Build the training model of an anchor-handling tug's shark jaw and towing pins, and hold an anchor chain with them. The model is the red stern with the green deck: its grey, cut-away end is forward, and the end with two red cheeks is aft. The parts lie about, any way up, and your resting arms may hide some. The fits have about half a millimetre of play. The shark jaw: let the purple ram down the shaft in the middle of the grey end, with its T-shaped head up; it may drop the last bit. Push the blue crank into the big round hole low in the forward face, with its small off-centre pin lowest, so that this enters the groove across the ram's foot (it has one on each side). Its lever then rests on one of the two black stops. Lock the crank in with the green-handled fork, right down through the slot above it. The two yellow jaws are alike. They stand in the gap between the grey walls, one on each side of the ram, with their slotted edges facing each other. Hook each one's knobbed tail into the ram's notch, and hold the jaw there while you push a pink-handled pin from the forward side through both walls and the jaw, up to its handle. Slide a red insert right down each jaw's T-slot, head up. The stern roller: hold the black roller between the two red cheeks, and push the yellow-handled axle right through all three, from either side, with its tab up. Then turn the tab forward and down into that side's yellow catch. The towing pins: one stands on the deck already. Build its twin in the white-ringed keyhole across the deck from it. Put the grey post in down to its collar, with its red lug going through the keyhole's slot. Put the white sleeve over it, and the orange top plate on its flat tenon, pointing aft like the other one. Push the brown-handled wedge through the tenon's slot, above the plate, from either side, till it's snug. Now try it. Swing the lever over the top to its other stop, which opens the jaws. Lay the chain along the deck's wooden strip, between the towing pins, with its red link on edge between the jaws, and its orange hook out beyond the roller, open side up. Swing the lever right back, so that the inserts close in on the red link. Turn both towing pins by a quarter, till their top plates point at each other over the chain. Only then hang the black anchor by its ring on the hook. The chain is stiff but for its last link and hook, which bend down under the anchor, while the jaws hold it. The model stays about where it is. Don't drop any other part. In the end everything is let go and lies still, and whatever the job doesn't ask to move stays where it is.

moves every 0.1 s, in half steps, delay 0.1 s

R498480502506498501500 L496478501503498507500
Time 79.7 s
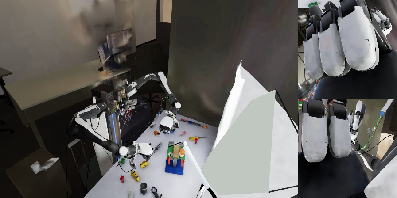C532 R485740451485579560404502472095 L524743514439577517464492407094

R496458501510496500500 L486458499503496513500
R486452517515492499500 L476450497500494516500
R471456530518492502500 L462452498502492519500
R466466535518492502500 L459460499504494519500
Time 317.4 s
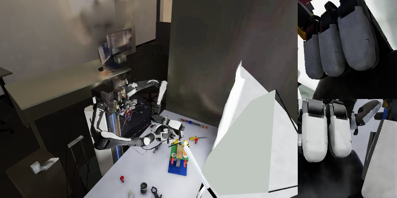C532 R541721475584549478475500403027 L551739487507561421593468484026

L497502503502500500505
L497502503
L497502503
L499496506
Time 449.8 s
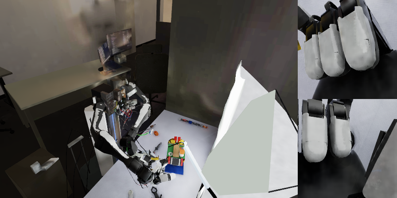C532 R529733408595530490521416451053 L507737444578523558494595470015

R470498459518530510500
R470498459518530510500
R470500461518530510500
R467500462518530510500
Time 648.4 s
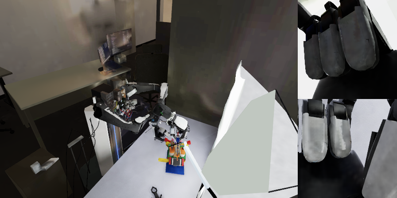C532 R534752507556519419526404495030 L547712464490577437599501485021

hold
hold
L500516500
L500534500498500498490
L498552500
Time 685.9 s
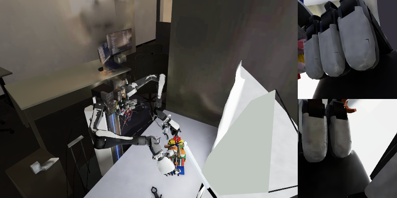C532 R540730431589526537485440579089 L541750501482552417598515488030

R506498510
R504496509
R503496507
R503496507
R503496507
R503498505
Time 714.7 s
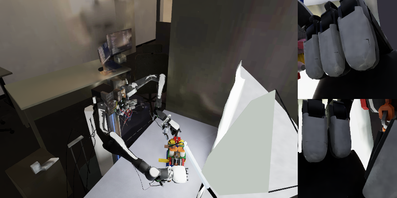C532 R538743422511550586401495515047 L541750501482552417598515488031

R495482468
R497486475
R498490481
R499492485
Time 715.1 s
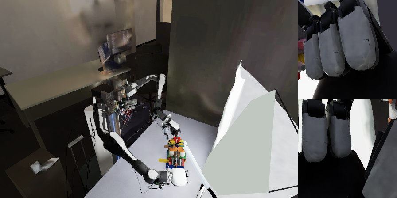C532 R537740416511550586401495516047 L541750501482552417598515488031

R499492487
R499490487
R499490487
R500492490
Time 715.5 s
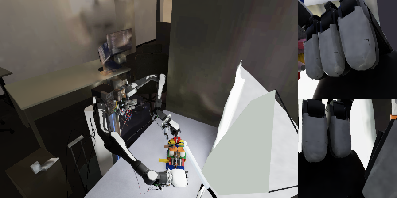C532 R536739414511550586401495515047 L541750501482552417598515488031

R501496494
hold
hold
hold
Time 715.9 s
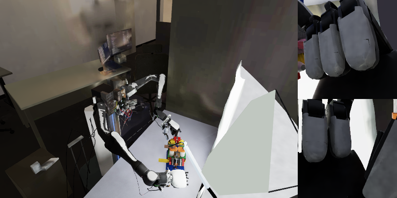C532 R536738413511550586401496516047 L541750501482552417598515488031

hold
hold
R488494497500498500521 L499492512500500500538
R472490496500498500521 L501484525500500502538
R465486492500500500516 L503478531500500500529
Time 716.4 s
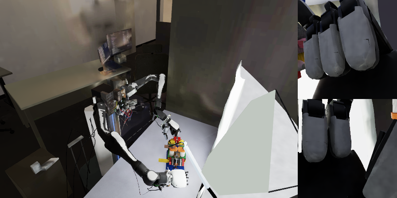C532 R535738413511550586401496515055 L540749502481552417598516487045

R466486488500502500510 L510480531502498498518
R472488488500502500507 L509484526502498498511
R481492492500500500506 L504490517500500500508
R486494497500500500505 L503492515500500500506
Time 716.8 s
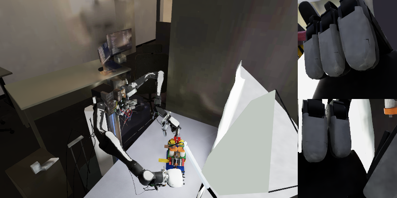C532 R530736412510550586401495515063 L541746506481552417598516488063

R486494497500500500505 L503492515502500498505
R484494499 L501490515502500498505
R482492496 L501490515500500500505
R483492494 L501490513
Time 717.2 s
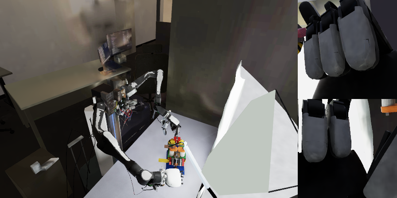C532 R527735412510550586401495514064 L541744509481552417598516488064

R491494496 L504496511
R497498497 L503498505
hold
hold
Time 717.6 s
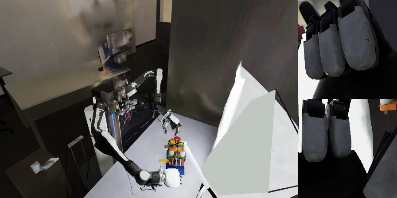C532 R526734411510550586401495514064 L542743510481552417598516488065

hold
hold
hold
hold
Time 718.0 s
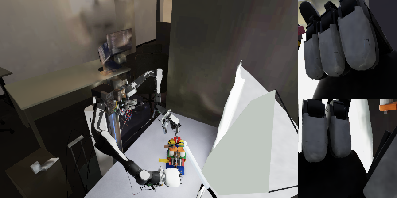C532 R526734412510550586401495514064 L542743510481552417598516488065

hold
hold
hold
hold
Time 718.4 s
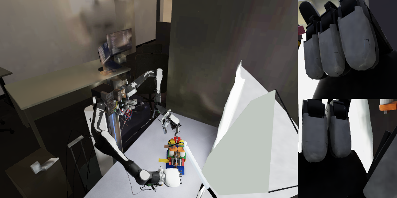C532 R526734412510550586401495514064 L542743510481552417598516488065

hold
hold
hold
hold
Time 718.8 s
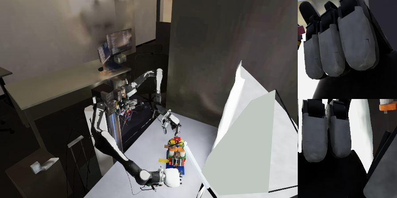C532 R526734412510550586401495514064 L542743510481552417598516488065

done
